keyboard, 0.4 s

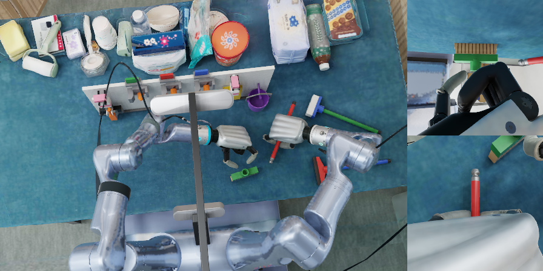R 233 1557 340, -17 92 -35, -93 -2 38, 10, tips -7 96 111, -23 114 142, -32 79 99, -43 85 79, -59 88 69. L 117 1528 272, 30 50 -81, 94 0 35, 29, tips 14 93 120, 34 125 143, 27 81 76, 46 85 70, 60 86 57. Camera 1591, 0 97 23, 100 0 0

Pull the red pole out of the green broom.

R> d1 f22 w1 k1 e1 x10 L> z6
